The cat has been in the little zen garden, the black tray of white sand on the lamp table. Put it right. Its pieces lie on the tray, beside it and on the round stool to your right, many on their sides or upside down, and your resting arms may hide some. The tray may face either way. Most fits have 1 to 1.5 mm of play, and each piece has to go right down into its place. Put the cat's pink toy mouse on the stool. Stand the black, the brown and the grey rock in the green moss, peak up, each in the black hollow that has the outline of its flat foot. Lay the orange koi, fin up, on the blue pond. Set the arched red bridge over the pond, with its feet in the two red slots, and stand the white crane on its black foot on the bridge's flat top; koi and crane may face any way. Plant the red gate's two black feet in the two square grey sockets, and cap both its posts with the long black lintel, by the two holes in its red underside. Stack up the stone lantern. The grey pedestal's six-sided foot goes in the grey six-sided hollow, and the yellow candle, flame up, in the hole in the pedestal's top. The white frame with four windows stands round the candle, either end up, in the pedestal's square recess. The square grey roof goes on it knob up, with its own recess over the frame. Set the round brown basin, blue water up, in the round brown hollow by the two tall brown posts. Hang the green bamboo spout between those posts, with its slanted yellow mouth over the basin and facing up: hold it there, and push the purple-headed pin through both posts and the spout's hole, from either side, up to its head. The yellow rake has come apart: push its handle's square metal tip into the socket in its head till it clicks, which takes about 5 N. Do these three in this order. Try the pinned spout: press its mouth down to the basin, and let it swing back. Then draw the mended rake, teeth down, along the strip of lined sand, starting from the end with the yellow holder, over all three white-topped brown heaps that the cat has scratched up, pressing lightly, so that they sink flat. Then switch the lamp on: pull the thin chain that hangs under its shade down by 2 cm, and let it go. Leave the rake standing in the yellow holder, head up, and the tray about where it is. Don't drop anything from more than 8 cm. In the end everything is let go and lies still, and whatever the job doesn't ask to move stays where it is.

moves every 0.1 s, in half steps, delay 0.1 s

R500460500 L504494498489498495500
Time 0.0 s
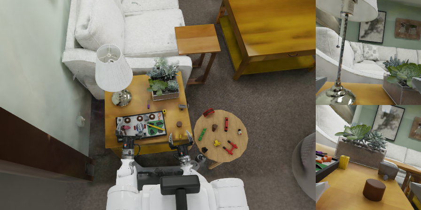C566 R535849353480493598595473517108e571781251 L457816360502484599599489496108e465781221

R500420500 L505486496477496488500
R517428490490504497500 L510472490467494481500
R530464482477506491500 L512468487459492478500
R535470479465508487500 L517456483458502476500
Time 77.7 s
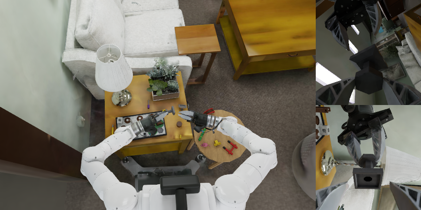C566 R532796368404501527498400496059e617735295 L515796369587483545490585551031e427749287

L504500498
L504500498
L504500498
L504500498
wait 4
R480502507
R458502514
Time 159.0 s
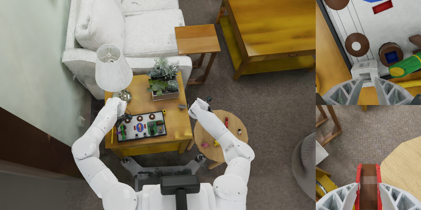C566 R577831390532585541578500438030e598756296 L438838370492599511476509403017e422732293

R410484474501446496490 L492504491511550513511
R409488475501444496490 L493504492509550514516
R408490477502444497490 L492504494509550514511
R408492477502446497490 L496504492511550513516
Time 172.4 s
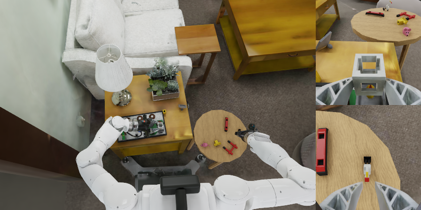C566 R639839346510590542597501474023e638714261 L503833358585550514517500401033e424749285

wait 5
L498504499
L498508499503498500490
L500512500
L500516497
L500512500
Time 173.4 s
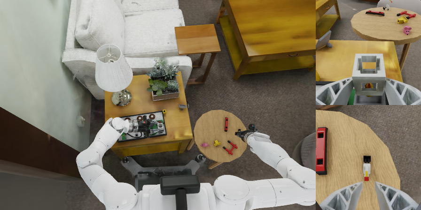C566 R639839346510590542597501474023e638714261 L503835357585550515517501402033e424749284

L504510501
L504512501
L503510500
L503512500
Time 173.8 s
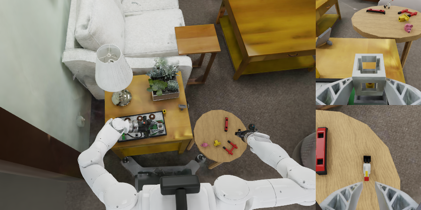C566 R639839346510590542597501474023e638714261 L502837357585550516518501402033e425750285

L503514500
L504512498
L504506498
L504500501
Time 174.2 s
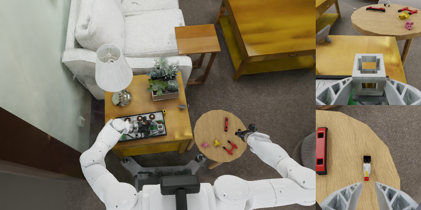C566 R639839346510590542597501474023e638714261 L502839357585550516518501402033e427752285

L504500501
hold
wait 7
L500502500
hold
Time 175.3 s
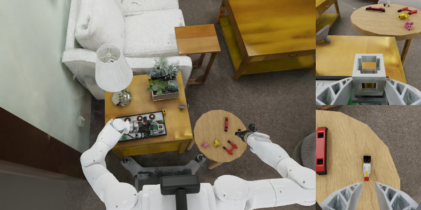C566 R639839346510590542597501474023e638714261 L503839357585550515517501402033e427752285

L501504498
L501504498
L501504498
L500506500
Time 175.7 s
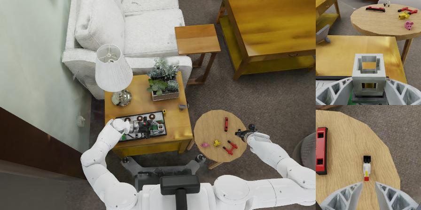C566 R639839346510590542597501474023e638714261 L503840357585550516517501402033e427752285

L500508500
L500506497
hold
hold
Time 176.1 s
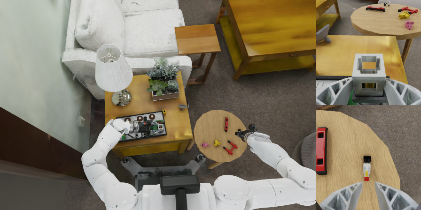C566 R639839346510590542597501474023e638714261 L503840357585550515517501402033e428752286

hold
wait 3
R499518512 L497502500
R499538522 L499504502499502502490
R496544522 L499504502499502502514
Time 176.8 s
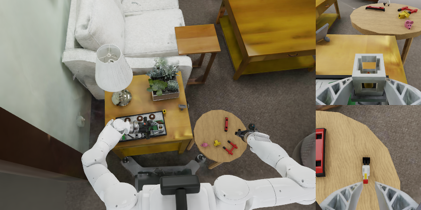C566 R640841347511590542597501474023e637715263 L503841357585550515517501401033e428753286

R497540518 L503500502500500500507
R499528512 L493494500
R498518506 L485488497
R496508502 L468482496
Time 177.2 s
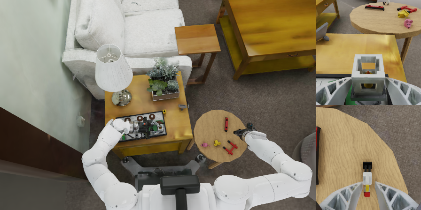C566 R640847350511590542597501474023e636720268 L503841357585550515517500401040e428753286

R497504500 L464476496
L472480502
R500500500500502500477 L490488503
R500500500500502500477 L500494503
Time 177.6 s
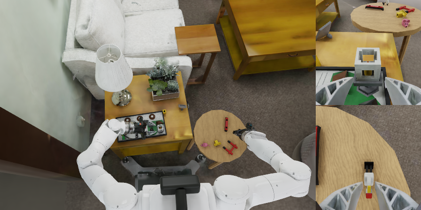C566 R640848351511590542597501474016e635721269 L497838356585551515517500401040e424750284

R500500500500500500491 L500496503
R498500499500500500494 L499496504
R498500499500500500494 L499496504
R498500499500500500494 L499496504
R500492500 L500498503
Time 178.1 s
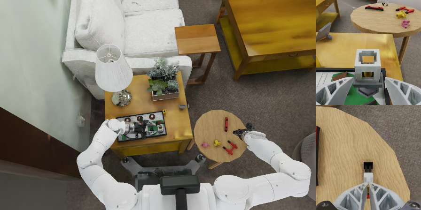C566 R640848351511590542596501474006e636720268 L497838356585550515517500401040e424750284

R500486500
R503478500
R503474502
R504476505
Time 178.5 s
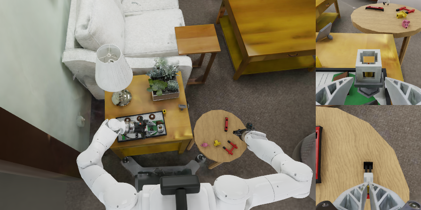C566 R639846350511590542597501474006e636719267 L497837356585550515517500401040e424750284

R504480505
R503484502
R503484502
R503484502
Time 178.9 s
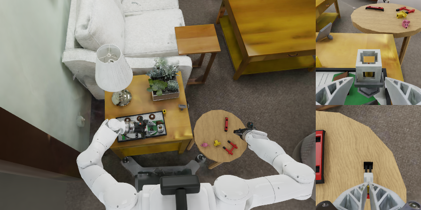C566 R639844350511590542597501474006e636718266 L497837356585550515517500401040e424750284

R504484505
R502488504
R502492504
R502494501
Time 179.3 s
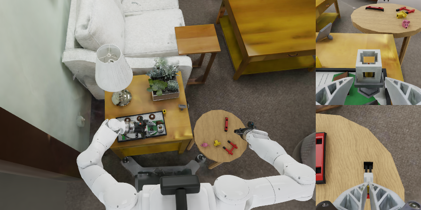C566 R639842350511590542597501474006e637717265 L497837356585550515517500401040e424750284

R503496502
R503496502
R503496502
R500496503
R500496503
R500496503
R500496503
R500496503
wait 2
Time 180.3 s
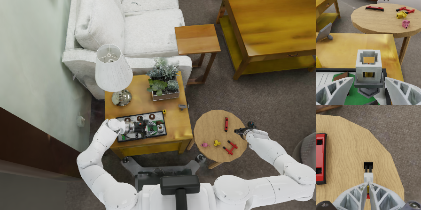C566 R639841350511590542597501474007e637717265 L497837356585550515517500401040e424750284

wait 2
R489480502502502504494 L482484501496492502500
R476460502504504508494 L464468501494484505500
R440450508513510517494 L436444503491472508500
R409450510518514523494 L426430500487466511500
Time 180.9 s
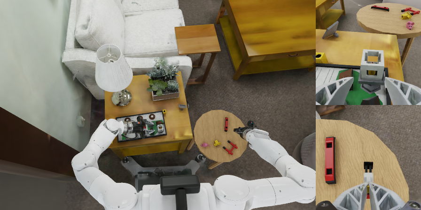C566 R635836351508589544596506471007e637714263 L492833357582553520526497403040e418745279

R385460508520514530494 L417420498487464511500
R382466508524516535494 L417416498489464512500
R377480502519516539494 L415420497488464513500
R375488498514512542494 L420420498487464511500
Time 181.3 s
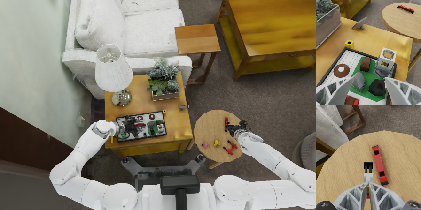C566 R612827354494581558587532463007e638712259 L476819357570562535551491414040e405732266

R370488504512510544494 L431430499487464511500
R370492504512510544494 L440440501488462513500
R366494503510510544494 L458456499490470510500
R366498501506510546494 L470466498494480508500
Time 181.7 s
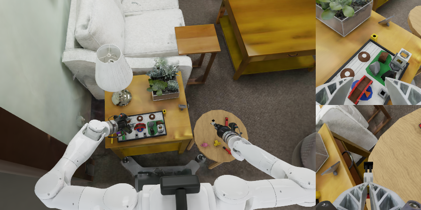C566 R588823357477570568569561461007e638714261 L463806357554571545572488432040e400722255

R363498501500510547494 L482484497496490505500
R363500501494510545494 L494492498
R360500504486512542494
R361496507482512539494e476564537 L497500498
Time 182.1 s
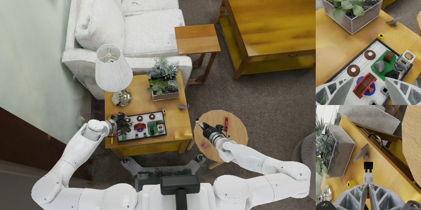C566 R563822358463561570542579455007e635722269 L460803357549573547577488437040e399720253

R358496505474512533494e470566538 L496500499
R360508494462514529494 L496500499
R356508494456508520494 L496500499
R354492510458504514494 L497500498
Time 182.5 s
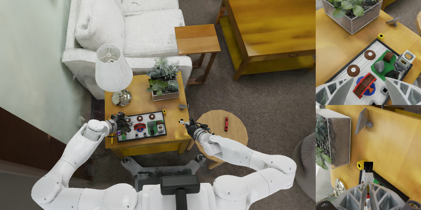C566 R541823359457565563521574437007e630732276 L460803357549573547577488437040e399720253

R354486517457504511494e416580570 L496502499
R353486518458502509494e399586567
R349502503454500508494
R349508496451496506494
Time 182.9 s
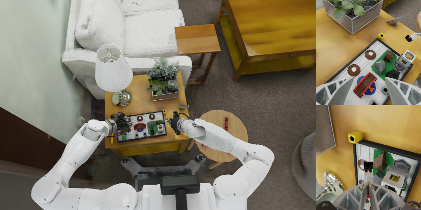C566 R513823361455581537514548413007e612747292 L460803357549573547577488437040e399720253

R349490516455496507494e347536576
R351490517455496507494e331526565
R359502503458494506494
R371504500464494506494
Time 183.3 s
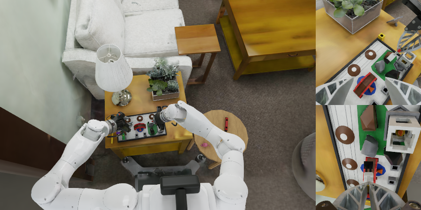C566 R488825363453588507515516402007e584752305 L460803357549573547577488437040e399720253

R402504505476498502494e361488520
R428508504486498502494e386492503
R453518490492498501494
R478524489
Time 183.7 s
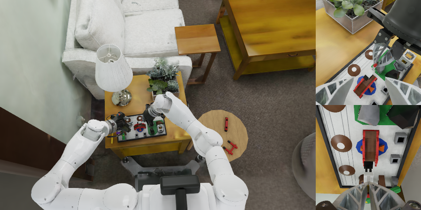C566 R472827364451587493516501401007e561750310 L460803357549573547577489437040e399720253

R492518497
R498520499e481516486
R500518497e479520482
R492518487
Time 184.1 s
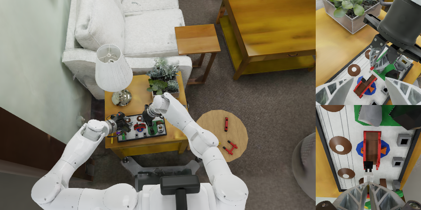C566 R471830365452587493516501401007e556751309 L460803357549573547577489437040e399720253

R491512488
R496506495
hold
hold
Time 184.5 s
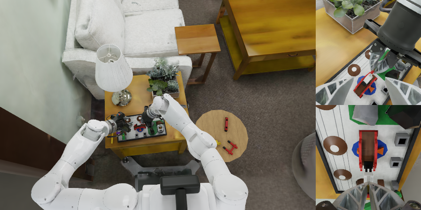C566 R470831363451587492516500401007e554752307 L460803357549573547577489437040e399720252

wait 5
R500506500
R499512502500500503494
R500516500
R501518498
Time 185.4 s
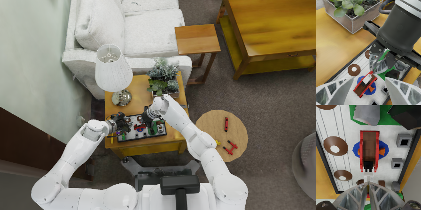C566 R470833364451587492517501401007e554753307 L460803357549573547577489437040e399720252

R498514499
R498508499e486504492
R498502499499500502514e490506493
R496504492498500503507
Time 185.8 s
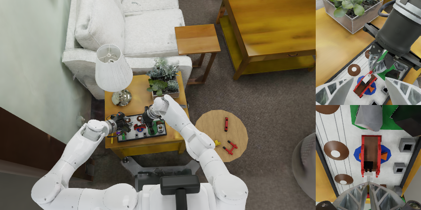C566 R470835364450587493516501401008e552753306 L460803357549573547577489437040e399720252

R499504494
hold
hold
hold
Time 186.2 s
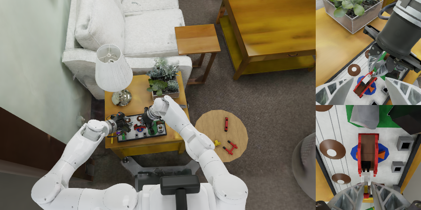C566 R470836363450586492516500401013e552754306 L460803357549573547577489437040e399720252

hold
R506490502
R510480503
R519470504
R526464505
R541468498504494498500
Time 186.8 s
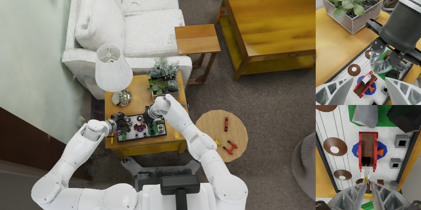C566 R472831364449586492517500401013e556755306 L460803357549573547577488437040e399720252

R553476492508490496500
R587490482519478491512
R613496474527468490512
R631504470531466488519
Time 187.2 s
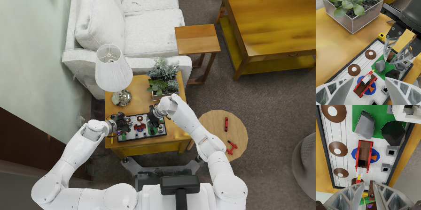C566 R483825361452588494529510405021e569758304 L460803357549573547577488437040e399720252

R638508467529466487513
R639510466529464487519
R640510468529464487513
R638512467531466485519
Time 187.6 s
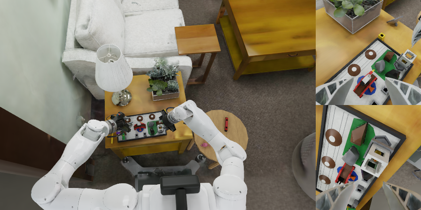C566 R507824355458591503554528420045e593759295 L460803357549573547577488437040e399720252

R638514465531466485513e621458440
R637514462529464487520e617448432
R645514465529464487514
R644516466529466487507
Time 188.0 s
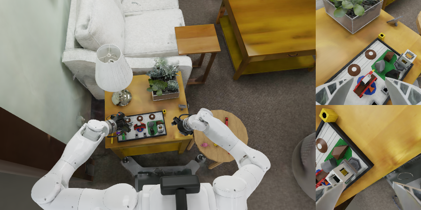C566 R530824349461591514575540446070e615751283 L460803357549573547577488437040e399720252

R643518461529466484500
R642520458529466484500
R642520458526466485500
R646524456526466485500
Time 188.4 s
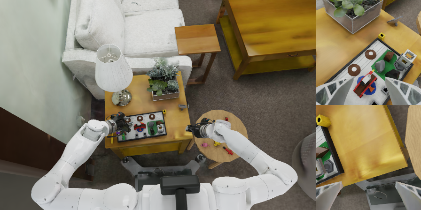C566 R554826344462589526587544478073e631735269 L460803357549573547577488437040e399720252

R642522458529466484500
R644528452526466482500
R643530451525464483500
R642532455526464485500
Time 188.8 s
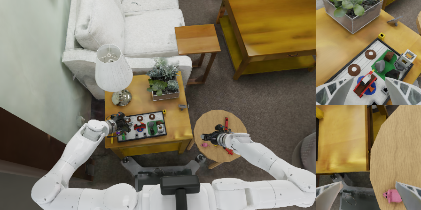C566 R578829338460584536592538512073e638715259 L460803357549573547577488437040e399720252

R639534456526466485500
R634538457526466485500
R630540459527464487500
R621550460527464487500
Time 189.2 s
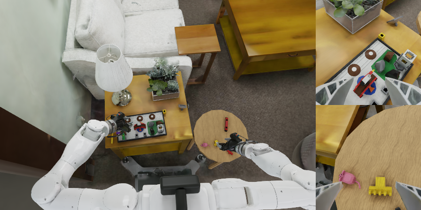C566 R600833332457580543588526540073e638707258 L460803357549573547577488437040e399720252

R613560464527466487500
R578566471525466489500
R555570479526466492500
R521558488518476496500
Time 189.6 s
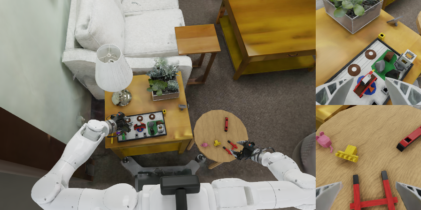C566 R623842327452574547575507566073e638717257 L460803357549573547577488437040e399720252

R507550498512486497500
R492524504507492500500
R496510502
R496502502
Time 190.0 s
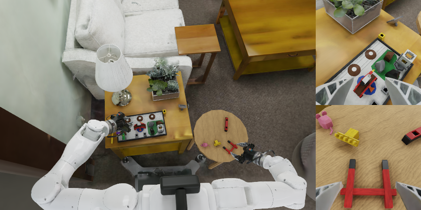C566 R626851325448570548566498575073e635731258 L460803357549573547577488437040e399720252

hold
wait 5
R489516512497500500500
R475530524495500504500
R468530531
